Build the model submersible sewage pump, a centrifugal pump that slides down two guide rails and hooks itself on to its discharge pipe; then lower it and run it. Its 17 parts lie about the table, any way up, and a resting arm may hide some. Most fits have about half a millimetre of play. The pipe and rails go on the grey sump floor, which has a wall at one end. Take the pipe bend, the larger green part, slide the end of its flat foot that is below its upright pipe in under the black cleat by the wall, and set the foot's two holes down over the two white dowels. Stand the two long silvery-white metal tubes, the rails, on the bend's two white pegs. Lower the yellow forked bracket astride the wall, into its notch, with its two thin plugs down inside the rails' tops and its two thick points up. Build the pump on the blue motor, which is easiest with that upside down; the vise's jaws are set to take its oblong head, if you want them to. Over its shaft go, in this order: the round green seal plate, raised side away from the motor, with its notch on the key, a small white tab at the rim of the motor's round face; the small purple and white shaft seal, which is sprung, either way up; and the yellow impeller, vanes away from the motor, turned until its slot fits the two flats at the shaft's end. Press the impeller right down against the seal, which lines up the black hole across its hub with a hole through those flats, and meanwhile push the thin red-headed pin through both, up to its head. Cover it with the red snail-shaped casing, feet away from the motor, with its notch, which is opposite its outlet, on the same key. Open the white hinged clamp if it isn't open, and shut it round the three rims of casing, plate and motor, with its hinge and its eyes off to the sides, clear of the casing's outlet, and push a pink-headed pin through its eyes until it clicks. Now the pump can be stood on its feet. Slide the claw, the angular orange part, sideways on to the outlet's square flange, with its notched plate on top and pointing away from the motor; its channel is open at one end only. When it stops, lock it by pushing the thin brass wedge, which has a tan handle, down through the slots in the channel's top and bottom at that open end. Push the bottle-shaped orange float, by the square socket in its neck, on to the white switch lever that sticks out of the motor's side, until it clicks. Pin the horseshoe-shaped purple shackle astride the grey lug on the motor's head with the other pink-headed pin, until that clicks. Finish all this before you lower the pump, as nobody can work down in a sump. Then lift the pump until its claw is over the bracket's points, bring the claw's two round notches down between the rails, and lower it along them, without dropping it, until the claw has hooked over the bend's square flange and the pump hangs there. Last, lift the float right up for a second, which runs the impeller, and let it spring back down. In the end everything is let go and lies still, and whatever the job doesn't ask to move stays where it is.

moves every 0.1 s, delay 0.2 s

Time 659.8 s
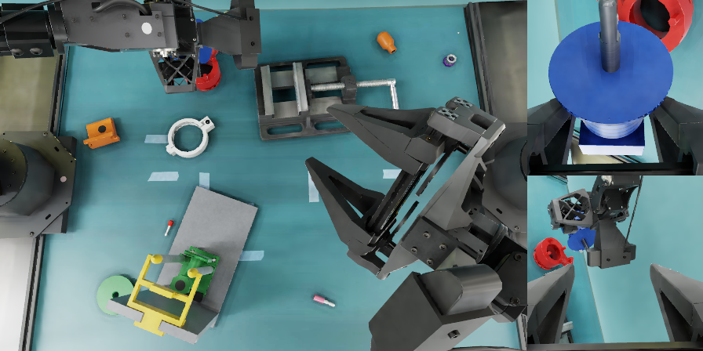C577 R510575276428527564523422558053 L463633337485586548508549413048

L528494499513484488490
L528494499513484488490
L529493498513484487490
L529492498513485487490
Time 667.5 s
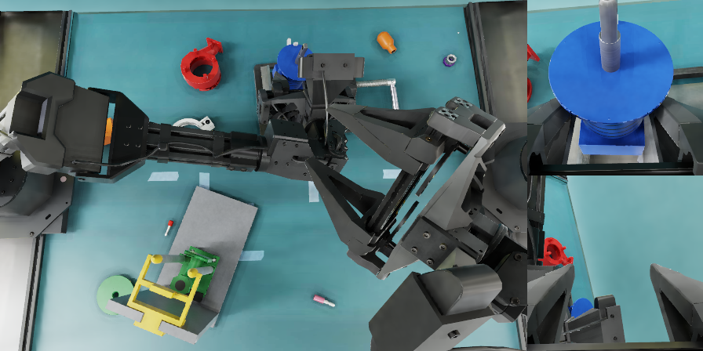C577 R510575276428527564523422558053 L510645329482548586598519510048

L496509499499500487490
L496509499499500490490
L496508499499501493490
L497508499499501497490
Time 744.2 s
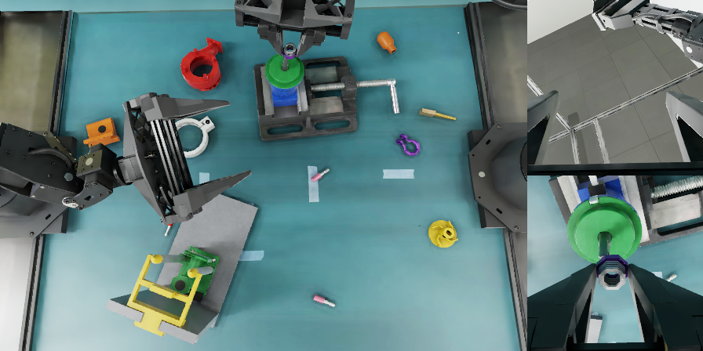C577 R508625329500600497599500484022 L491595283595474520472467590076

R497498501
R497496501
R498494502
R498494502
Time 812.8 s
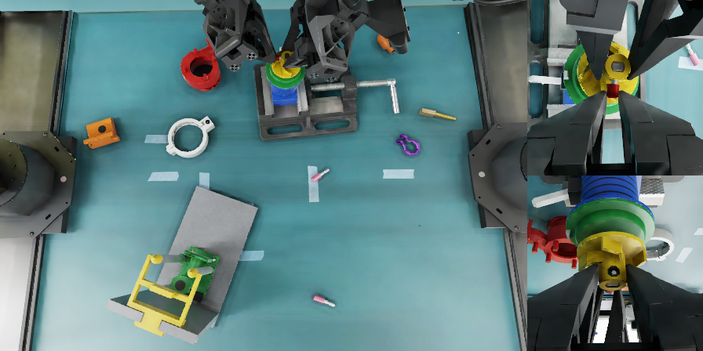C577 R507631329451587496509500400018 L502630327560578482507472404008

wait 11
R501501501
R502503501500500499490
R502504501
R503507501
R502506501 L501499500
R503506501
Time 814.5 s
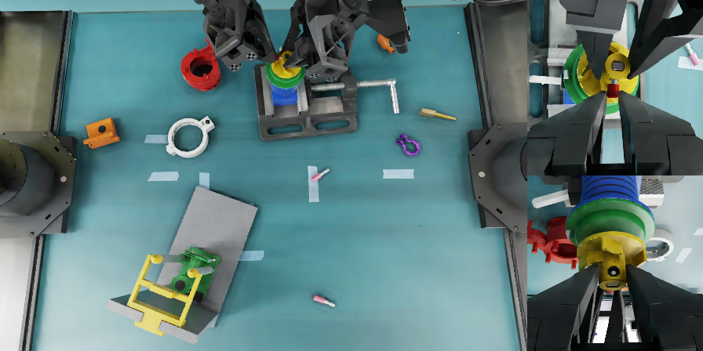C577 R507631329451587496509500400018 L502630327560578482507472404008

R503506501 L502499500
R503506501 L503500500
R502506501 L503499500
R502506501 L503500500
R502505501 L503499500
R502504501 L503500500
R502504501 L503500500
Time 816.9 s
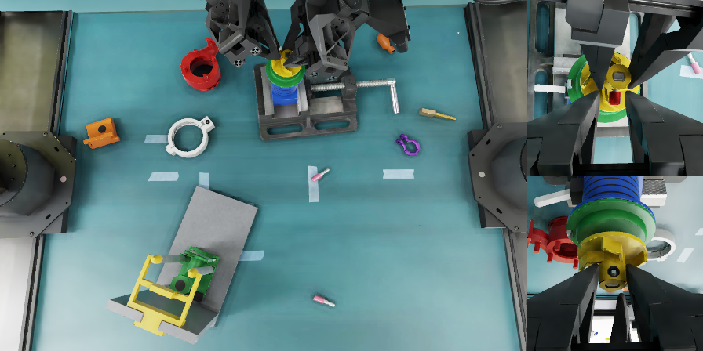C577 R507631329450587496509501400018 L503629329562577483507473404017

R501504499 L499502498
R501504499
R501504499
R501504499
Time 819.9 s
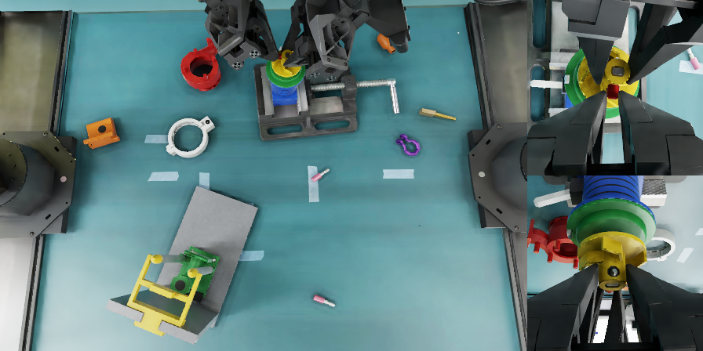C577 R507631329450587496509501400018 L503630328561577482507472404007

R501504500 L502499500
R501504499 L502499500
R501504500
R501504499
R501504500
R501504500
R501504499
R501504499
R501503499
R501502499
R500501500
R500500500500500500490
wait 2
L501499499501500499514
L501499499501500499511
L501499499500500500508
L497501503
L496502504
L496503503
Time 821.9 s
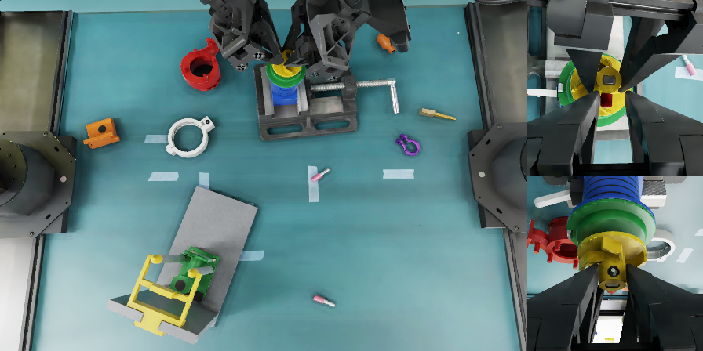C577 R507631329450587496509501400018 L505629327562576482506472404017

R500500500500500500514 L496502503
R500500500500500500514 L497502503
R500500500500500500511 L497502503
R501501502 L498502502
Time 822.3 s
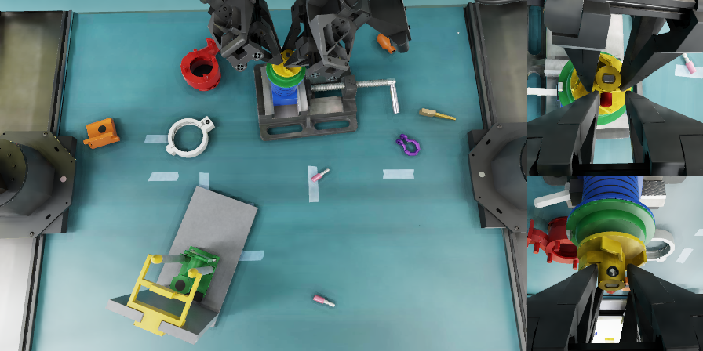C577 R507631329450587496509501400024 L504629327561577482506472404018

R500501502 L498502501
hold
R500501502
R501501502
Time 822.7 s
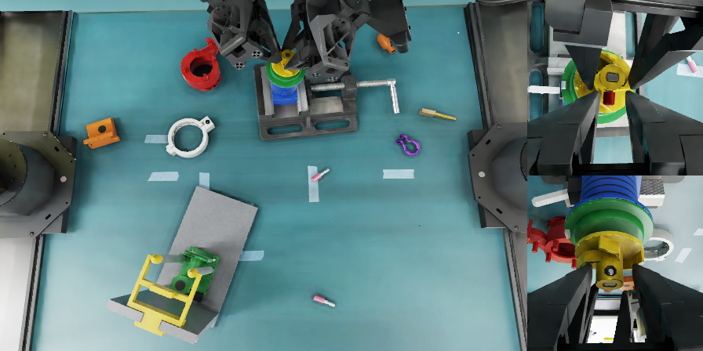C577 R507631329450587496509501400028 L504629328561577482506472404018

R501501502
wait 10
R501501502
hold
R503496501 L496493502
R506491501 L491489502
R511482502 L485478504
R514474504 L480471505
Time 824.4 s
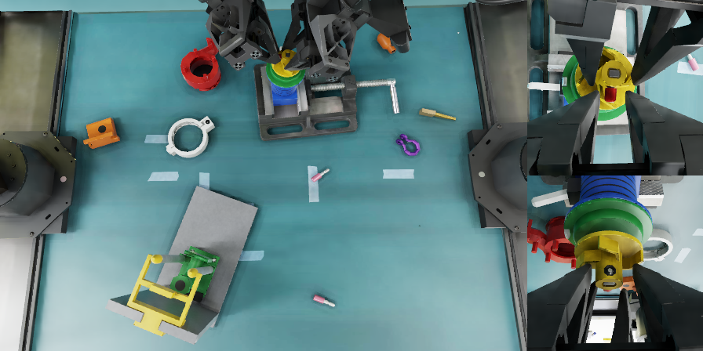C577 R508631329451587495510500400030 L503629328561577482507472404018

R516466501 L476478507501499506509
R514460494501500505500 L475489509501499512509
R520465487502500506500 L478499509502499515519
R527473482502501506500 L482502510503499515515
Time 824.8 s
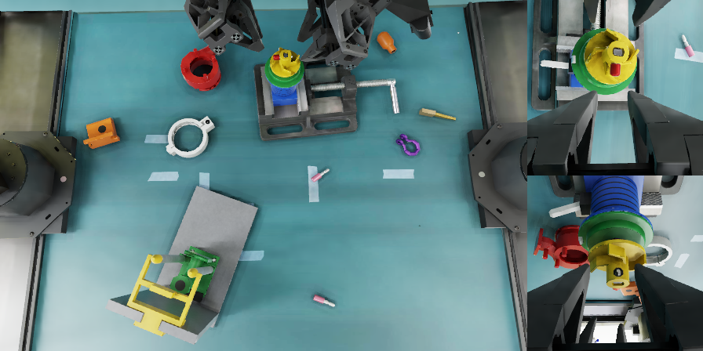C577 R515626331454588496509500400031 L496623330557580482510472405023

R525479481502501506500 L486503509503499513509
R526483481502501506500 L485509510502498516516
R527484481502501506500 L483515510502498520514
R517487486502501505500 L481518510502498522522
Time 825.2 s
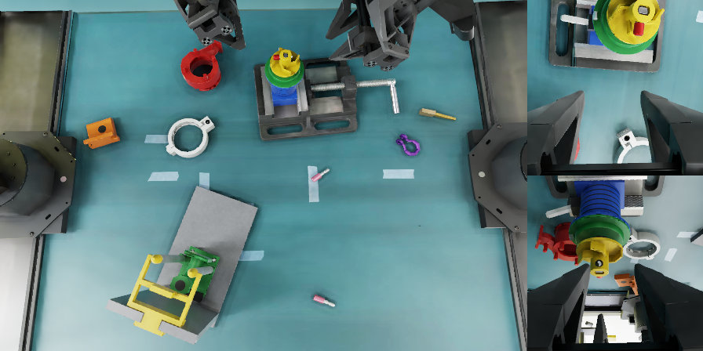C577 R525620326451587498507501400031 L488624333542589485517476404043

R504489492502500504500 L481519510502498522515
R496492495501499504500 L481518509502498522518
R494492496501499503500 L482517508502498523511
R494493496500499503500 L482518508502498523506
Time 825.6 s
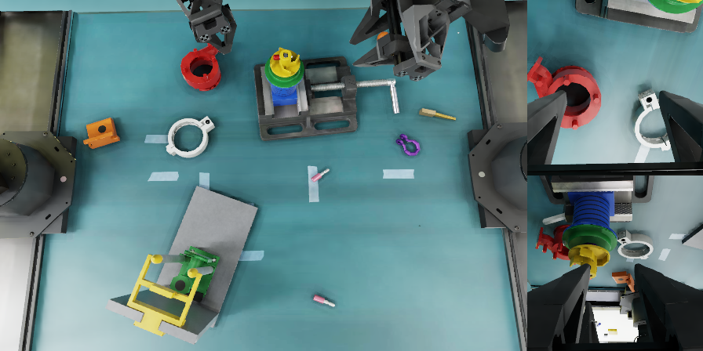C577 R532618323449586500506503400031 L480630337519597488528483405068

R495492496500499503500 L483519507502499523500
R495493497 L490512504501500515500
R495494498 L492511503501500513500
R496496498 L492511503501499513500
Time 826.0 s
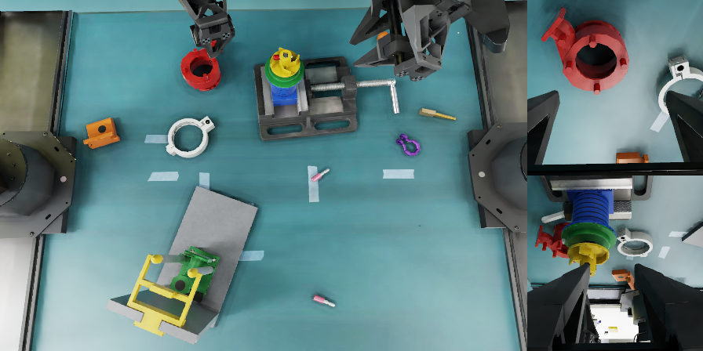C577 R532618323448586500505503400031 L473635340495599489534491406076

R497496499 L492513503501499513500
R498498499 L496509502501500509500
L499508500501501505500
L501508499501501503500
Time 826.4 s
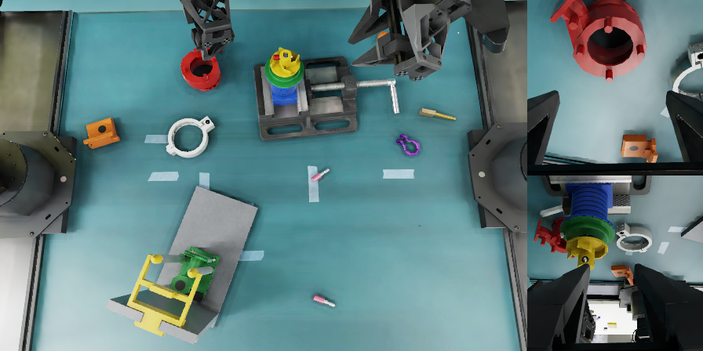C577 R531617322447585500506503400031 L469639342480597488538497407076

L501509498
L500510497
L499512496
L498512496
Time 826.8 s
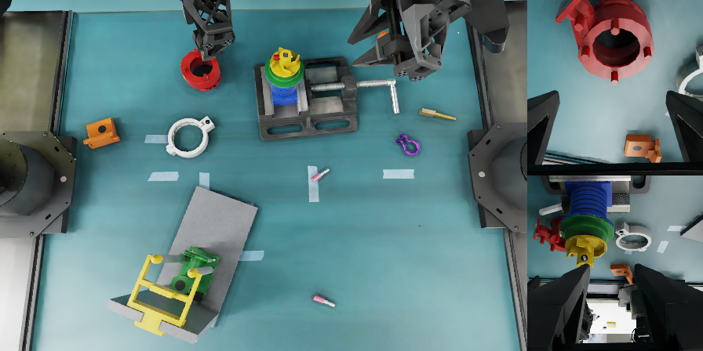C577 R531617322447585500506503400031 L468641343478597489538498407076

L499509497
L499507497
L499505497
L499504497
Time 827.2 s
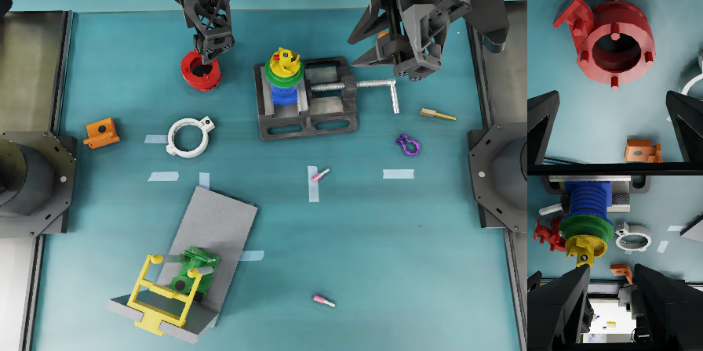C577 R531617322447585500506503400031 L468643343478597489538498407076

L499504497
L500503497
L500503497
L500502498
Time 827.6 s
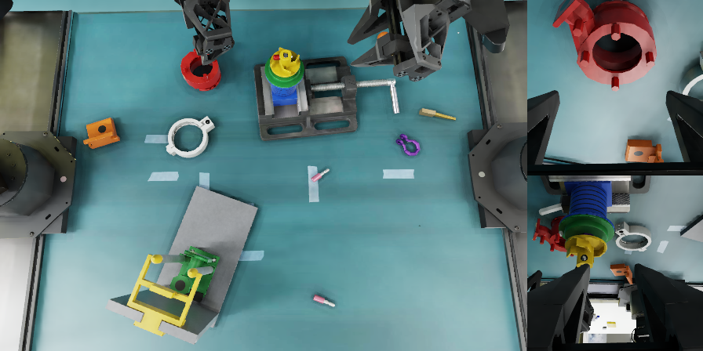C577 R531617322447585500506503400031 L468644343477597489538499407076

hold
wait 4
L499510499
L498518499
L498521499
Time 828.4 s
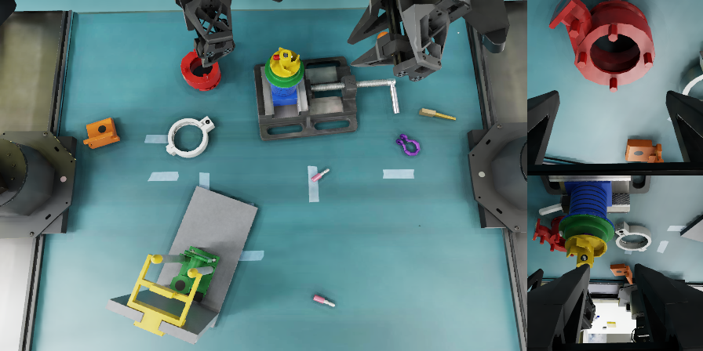C577 R531617322447585500506503400031 L468645342476597490537499407076

L499515499
L499511500
L499510500
L499509500
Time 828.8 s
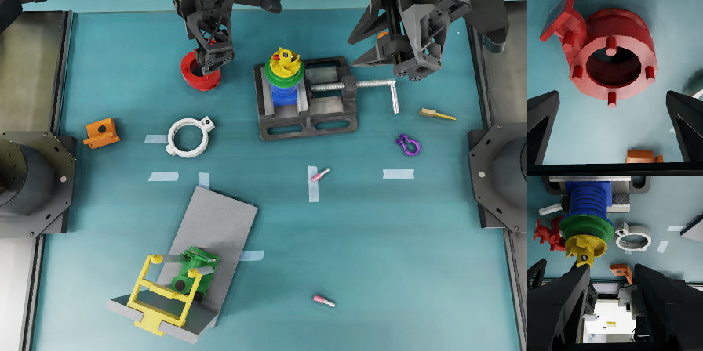C577 R531617322447585500506503400031 L467650342476596489537499407076

L499508500
L499507500
L499508500
L499508500
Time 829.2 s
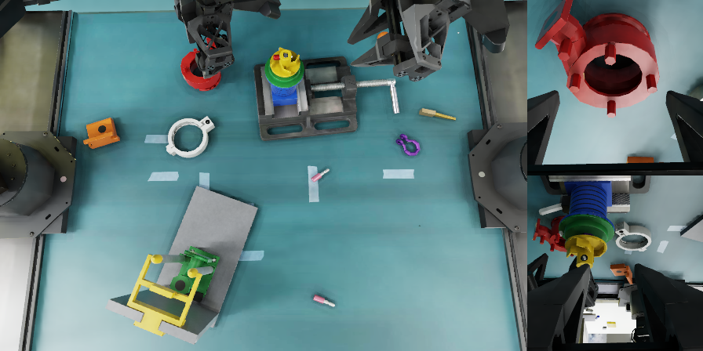C577 R531617322447585500506503400031 L467654341476596489537499407076

L498508500
L499507500
L499505501
L500503501
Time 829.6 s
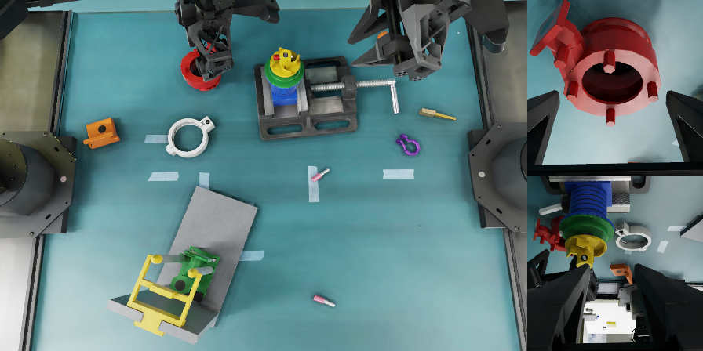C577 R531617322447585500506503400031 L466656341476596489537499407076

hold
hold
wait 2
L500500501500500500478
L499500500500500500478
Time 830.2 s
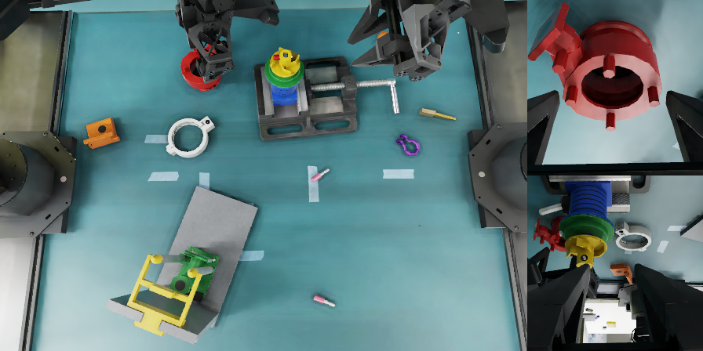C577 R531617322447585500506503400031 L466657341476597489537499407076

L499500500500500500487
L499500500500500500489
L499500500500500500490
L500500500500500500489
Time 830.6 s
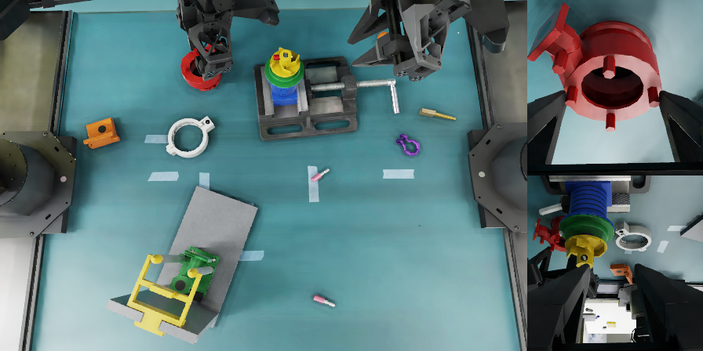C577 R531617322447585500506503400031 L466657341476597490537499407066

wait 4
R508490498501501501500 L500486500500503500490
R516481496502501502500 L500472500500506500490
R527482491504502505500 L501467501500512499490
R535489487504503506500 L506464502502517497490
R533495489503504505500 L508470502502515497490
R532499489503504505500 L508469501502517497490
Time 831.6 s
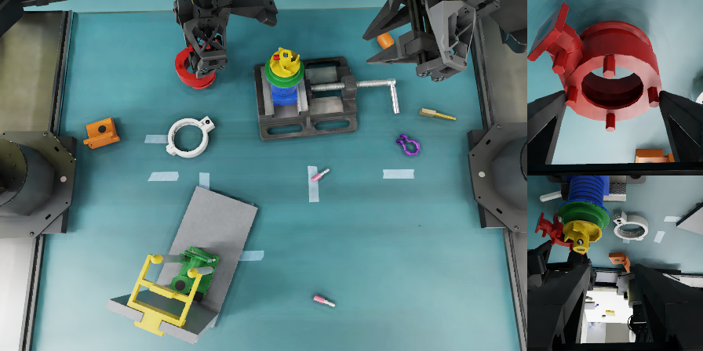C577 R536610319443582503506507400031 L464653341473596490529498404066

R533500488503504505500 L508466502502520497490
R523502493502503503500 L509463502502523497490
R511504499 L509463502501524497490
R503507501 L508463501501524497490
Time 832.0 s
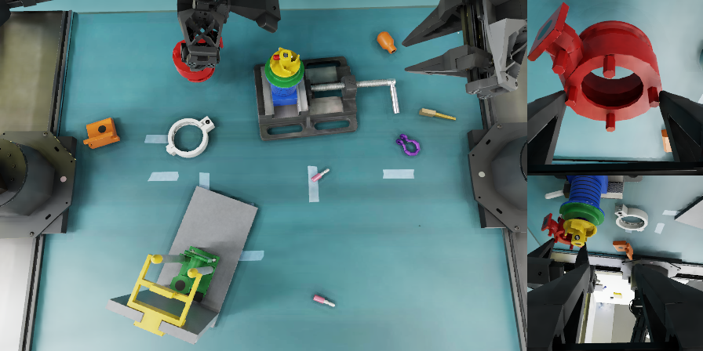C577 R547607315436577509502513401031 L465646341471596496506497400066

R502507502 L508462502502523496490
R501507502 L508462502502523496490
R501506502 L508462501502523497490
R501505502 L507462501502523497490
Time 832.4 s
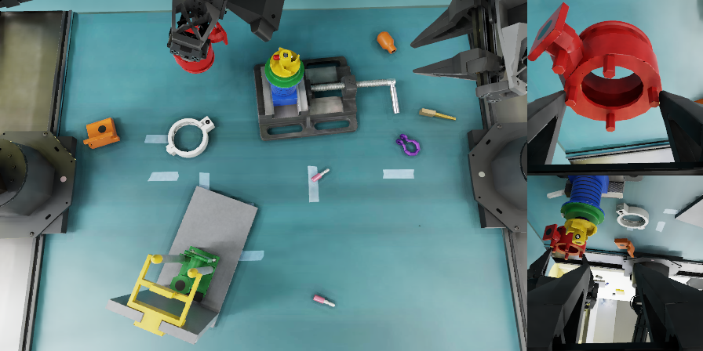C577 R549607314436576510501513401031 L466637341472596503477496403066

R501504502 L507463501502523497490
R500503501 L508463501501523497490
L508463500501523497490
L509463499501523497490
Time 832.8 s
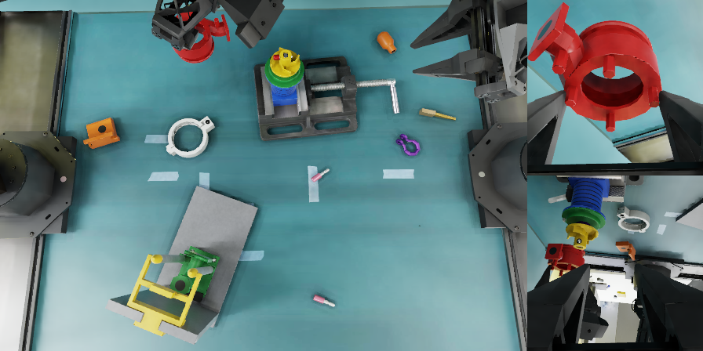C577 R549608314437577510500513401031 L467628341474596510450496413066

L510463498502524497490
L513464498502524496490
L514465497501523496490
L516466496501523497490
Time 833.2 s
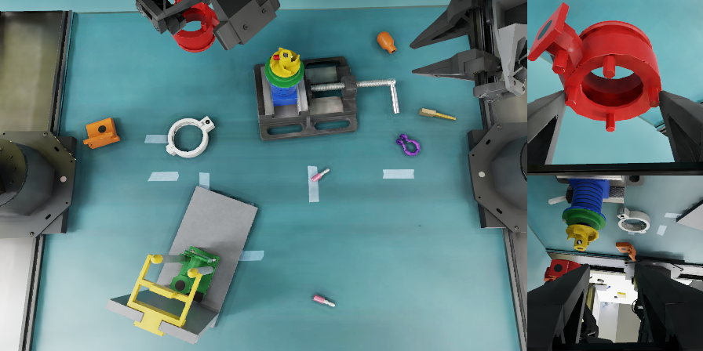C577 R549609315437577510500513401031 L469621341477596515430495429066

L517468495501523497490
L521472494501523497490
L522475493501523497490
L524481493501524498490
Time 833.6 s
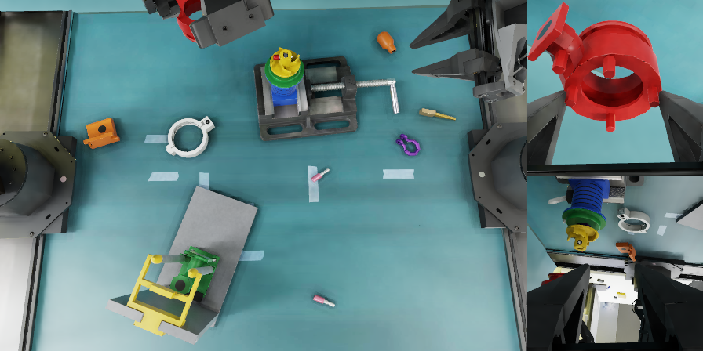C577 R549609315437577510500513401031 L474611340485597521411495455066

L526486493501524498490
L527491492500523498490
L528493492500523498490
L528495492500523499490
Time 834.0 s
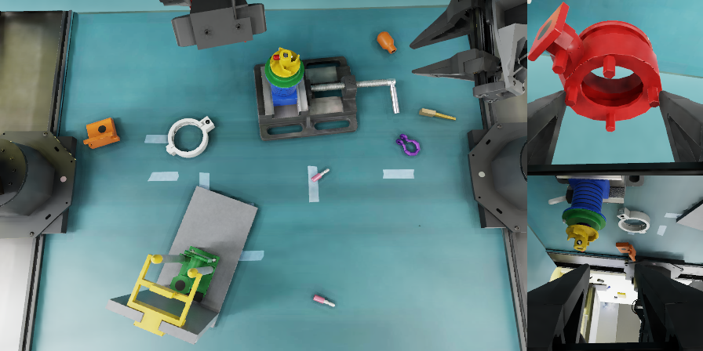C577 R549609315437577510500513401031 L481606338492597524402496483066

L528494491500524499490
L528495491500524498490
L528495491500523498490
L528495491500523498490
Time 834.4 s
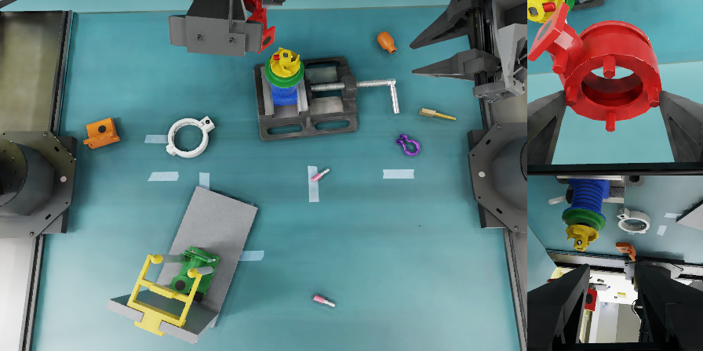C577 R549609315437577510500513401031 L490606335499597525401496512066

L528496491500523498490
L528497491500524498490
L528498491500524498490
L523504492500522498490
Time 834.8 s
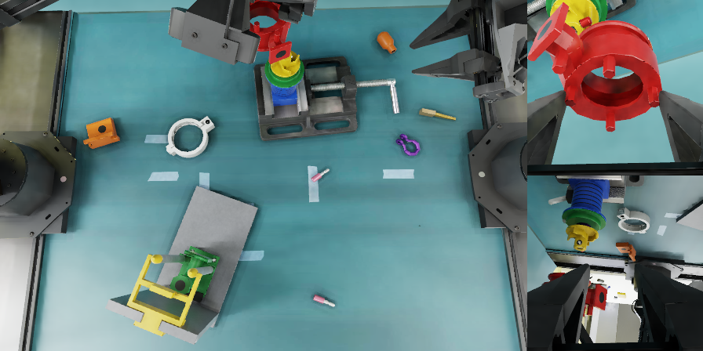C577 R549609315437577510500513401031 L499607333506597523408496539066

L519507493500518498490
L513507496500513498490
L507510497500507499490
L504510497500503499490
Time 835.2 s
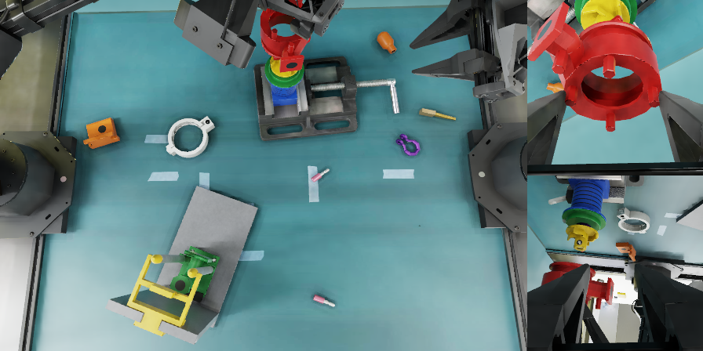C577 R549609315437577510500513401031 L506609331513597521421497561066

L502508498
L502504498
L501502497
L501501497
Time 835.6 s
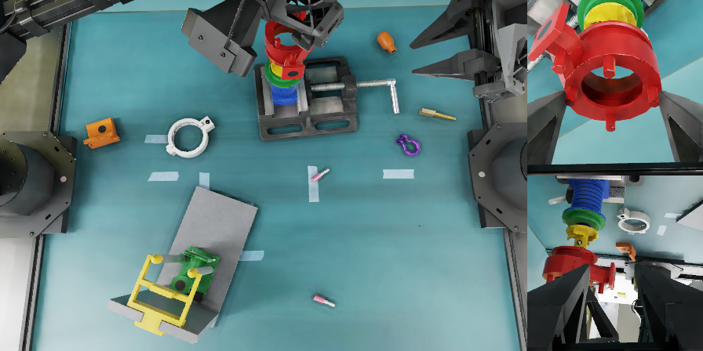C577 R549609315437577510500513401031 L507613331513597520423497563066

L501499497
L501495498
L501493498
L501491498
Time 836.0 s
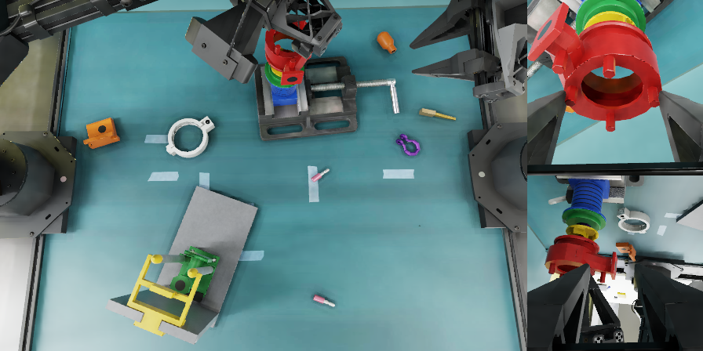C577 R549609315437577510500513401031 L507618331512597520423497564066

L501490498
L500489498
L500489498
L501490498
L500493499
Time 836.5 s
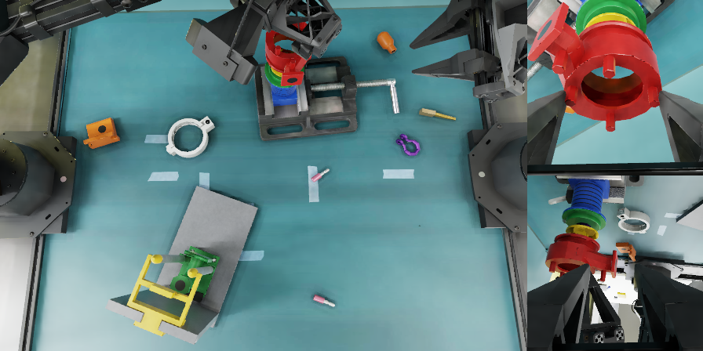C577 R549609315437577510500513401031 L507618331513597520423497564066

L500495499
L501497501
L500499501
L500499501
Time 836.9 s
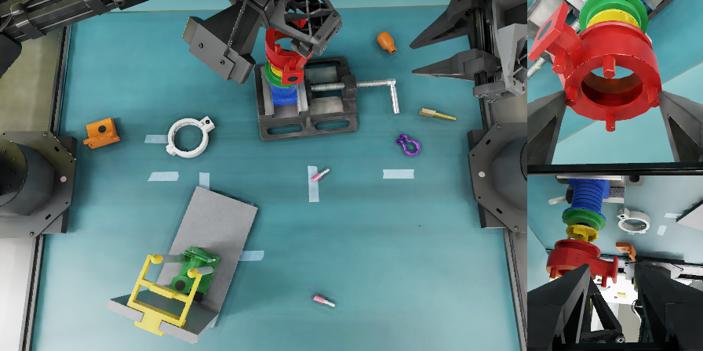C577 R549609315437577510500513401031 L507616330514597520423498564066

L501500501
L499502499
L498504498
L498509498
L498513498
L499515498
L498515499
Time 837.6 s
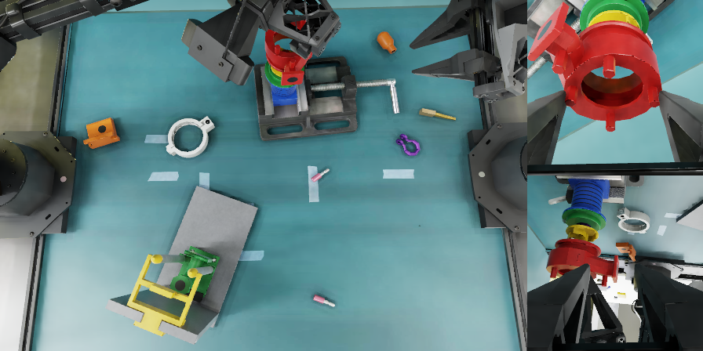C577 R549609315437577510500513401031 L507617330515597520423499564066

L498514499
L498512499
L498511499
L499511499
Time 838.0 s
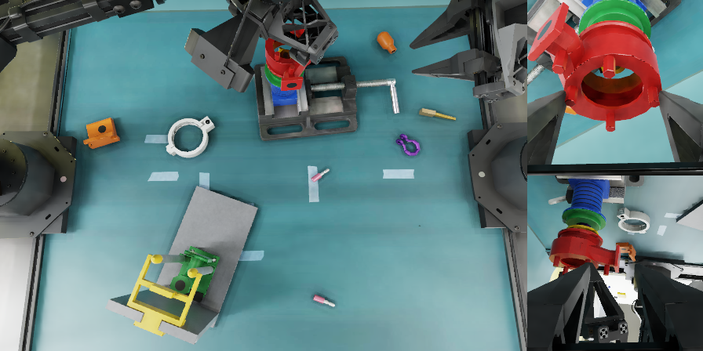C577 R549609315437577510500513401031 L507621330515597520423499564066

L499511500
L498511500
L498509500
L498506499
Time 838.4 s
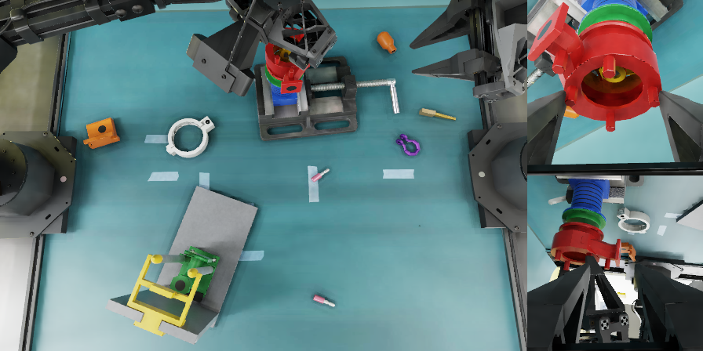C577 R549609315437577510500513401031 L507623330515597520423499564066

L499504500
L498504499
L498504499
L498504499
L499503500
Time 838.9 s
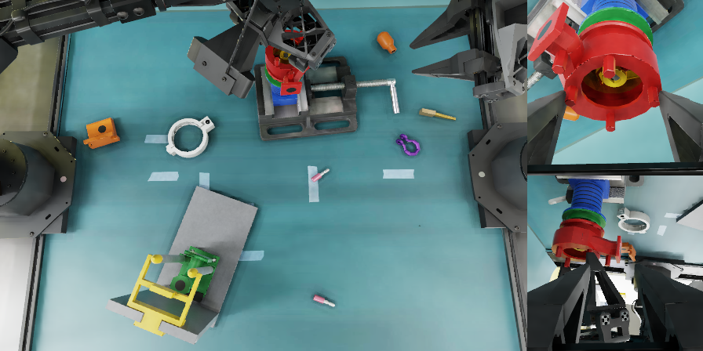C577 R549609315437577510500513401031 L507624330515597520423499564066

L499502500
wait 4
L500502500
L499503501
L499502501
hold
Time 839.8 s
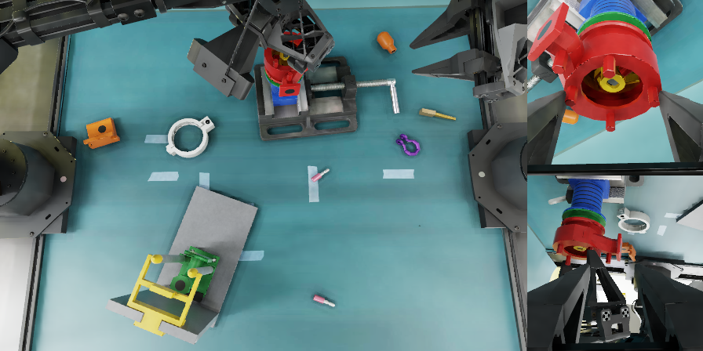C577 R549609315437577510500513401031 L507625329515597520423498564066

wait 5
L500501501
L500503501
L500504501
L500504501499500500490
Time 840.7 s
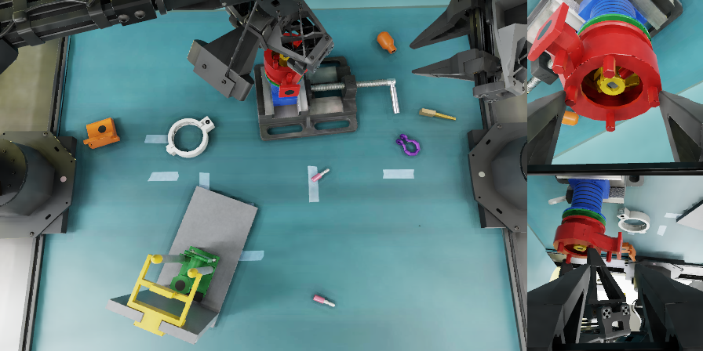C577 R549609315437577510500513401031 L506626329515597520423498564066

L500503501
L499502501
L499502501
L499502501
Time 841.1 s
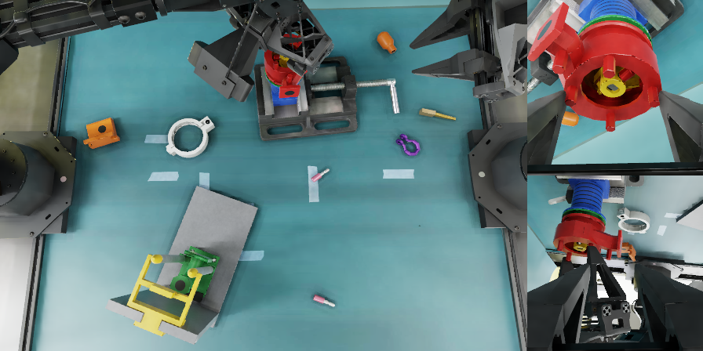C577 R549609315437577510500513401031 L507626330515597520423498564066

hold
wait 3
L500504500
L500506499
L500505499
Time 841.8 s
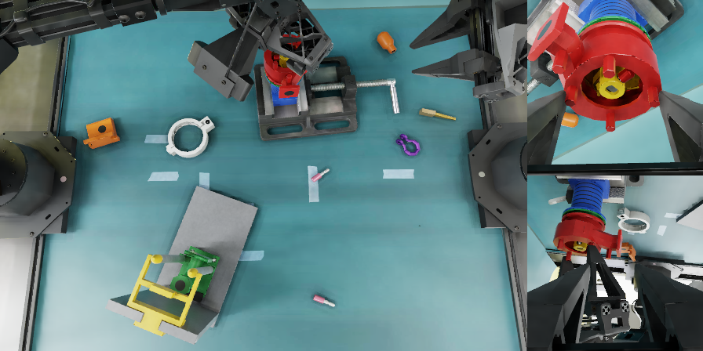C577 R549609315437577510500513401031 L506627330515597519423499564066

L500503500
L500503500
L500502500
L500502500
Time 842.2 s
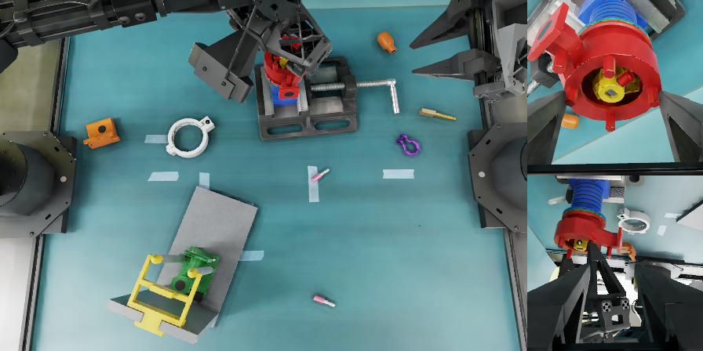C577 R549609315437577510500513401031 L506628330515597519424499565066

L500502500
L500502500
L500502500
L500502500
L500502500
L500502500
L500502500
L500502500
L500502500500500501514
L500502500500500501513
L500502500500500501509
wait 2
